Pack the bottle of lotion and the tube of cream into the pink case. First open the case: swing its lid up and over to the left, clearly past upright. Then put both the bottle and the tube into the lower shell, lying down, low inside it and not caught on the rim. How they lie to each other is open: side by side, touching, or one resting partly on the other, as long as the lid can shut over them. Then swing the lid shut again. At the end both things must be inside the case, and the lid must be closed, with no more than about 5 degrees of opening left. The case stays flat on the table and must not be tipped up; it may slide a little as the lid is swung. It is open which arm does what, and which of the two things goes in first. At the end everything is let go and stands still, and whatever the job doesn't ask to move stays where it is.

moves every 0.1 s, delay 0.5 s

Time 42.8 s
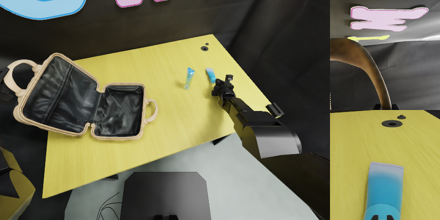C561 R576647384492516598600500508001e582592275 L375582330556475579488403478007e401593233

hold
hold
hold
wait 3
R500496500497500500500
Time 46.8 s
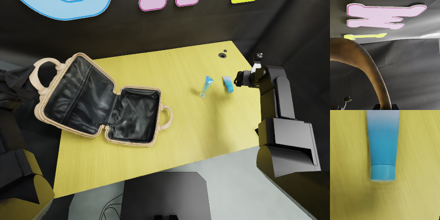C561 R599629361503585552600502492075e592598257 L398581332564473572484404478007e410599231

R531493477501504498500 L523502495499504501500 B517512518
R523493486501503498500 L515502495 B513509513
R514492495 L508502496 B509506508
R509492500 L503502496e505502497 B505504504
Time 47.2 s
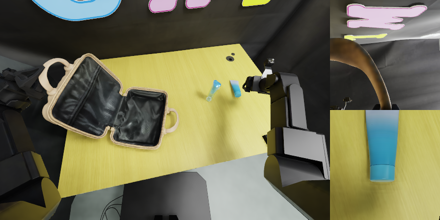C561 R608629353505585552599502488075e596599250 L406581331566473570484404479007e413601230

R509492500 L502502496
R509492500 L501501496
R509492499 L501502497
R507493500 L501500497
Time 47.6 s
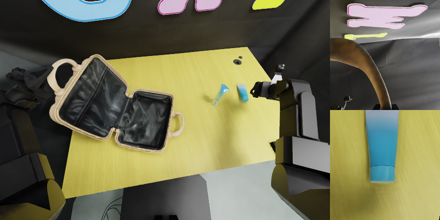C561 R614630347507585552599501485075e599599244 L411581331569474567483404479007e415602229

R504495500 L501500497
R501498500 L500501498
R501498500
hold
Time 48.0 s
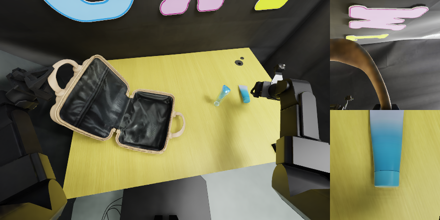C561 R615629347507585552599501485075e599599245 L411581331569474568484403480007e416603229

hold
hold
hold
hold
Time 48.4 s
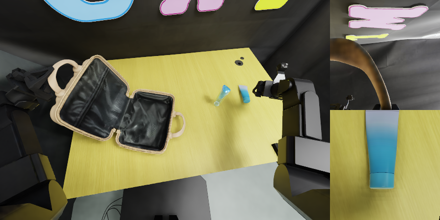C561 R616628347508585553599500485075e600598245 L411581331569474568484403479007e416603229

R501503503498500501500
R501507507496500501500
R504519518490500501500
R506529525485500502500
R506535528482500503500
R508539525480500503500
R507543518483501502500
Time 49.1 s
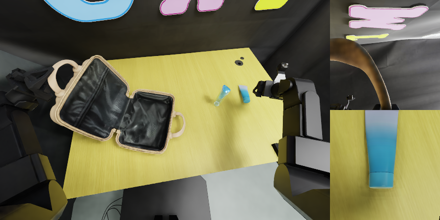C561 R616628348507585552599501484075e600597248 L411581330569474568484403480007e416603229

R505545513485501502500
R501546502488500502500
R500532497491500501500
R498523491492501501500
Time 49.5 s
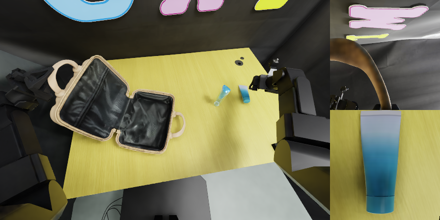C561 R618637361504594535599501485075e601588265 L411581330569474568484403480007e416603229

R497524491494500501500e498477523
R496519493496499501500e498488516 Le497507501
R496517493496500500500e498502507
R497520494
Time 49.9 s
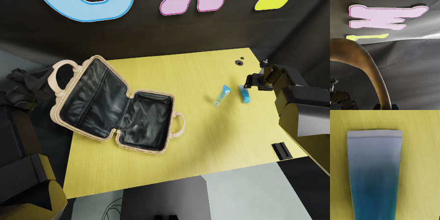C561 R621648368504596527599500485075e601574283 L411581330569474568484403480007e416603229

R497518495497498500500
R496517497498498500500
R498517498
R499516498
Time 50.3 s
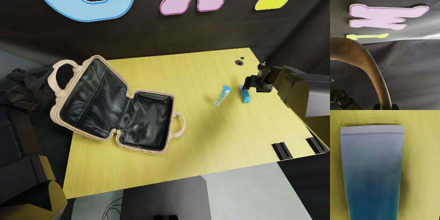C561 R620650368503597525599501483075e601565290 L412580330569475568484403480007e416603229

R498514498
R499511498498499499495 L499499501
R499509497498499499495 L500498501
R498506498499499499490 L500497502
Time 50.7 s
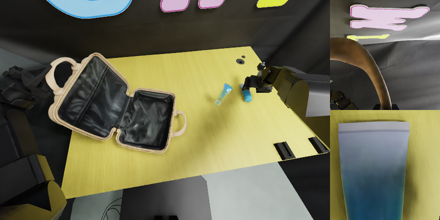C561 R620650367502597524599501484075e601565290 L412578330569475568484403481007e415602229

R498503499499499499490 L500496502
R499503500500499499490e498499502 L500496502
R498503499500499499490e498496504 L500496502
R505505493496497495490 L500497501
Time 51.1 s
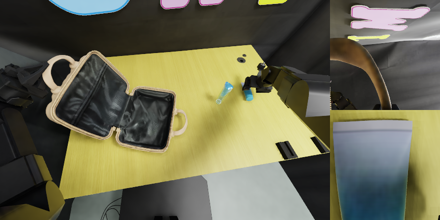C561 R620651367502597524599501484070e601565290 L411576330569475568484403480007e415602229

R497502499499501502490 L500497501
R497501499499500501490e499501500 L500496501
R498499504501500500490e499503499 L500497501
R495499505502501502490 L500497501
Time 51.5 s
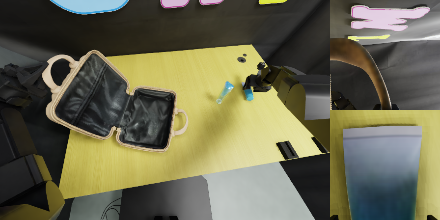C561 R621651367505597523599498486054e601565290 L411575330569475568484403481007e415602229

R502501500499497497495 L500497501
R500500501501500499495 L500497501
R499502499500501500495 L499498500
R498501503502499501505e499497502 L499498500
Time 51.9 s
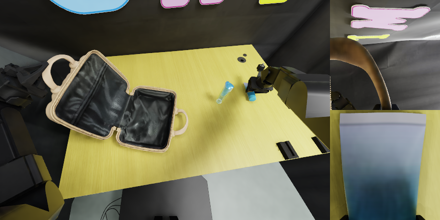C561 R620651367501597523598503482043e601565290 L411575330569475568484403481007e414602229

Re499491507 L499498500
R504500497
R497504498500502502500
R499504497
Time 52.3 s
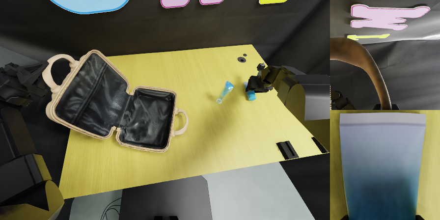C561 R621651366505597523599498485042e601565290 L412575330569475568484403481007e414602229

R500503498
R501499503e499497502
R500498503e499495504
R502500498
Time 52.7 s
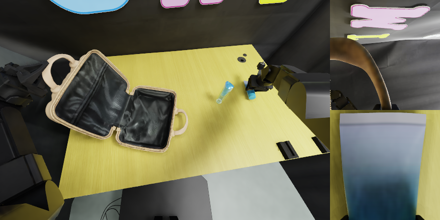C561 R620650367504597522599500485042e601565290 L412575330569475568484403481007e414602229

hold
hold
hold
R500496500
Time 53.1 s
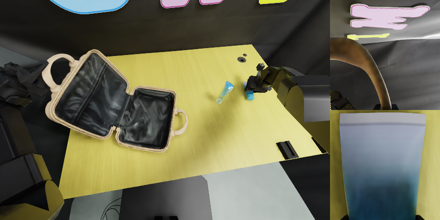C561 R620651366505597522599498486042e601565289 L412575330569475568484403481007e414602229

R500491500
R502478503503500499500
R506462505503501499500
R509447509506499498500
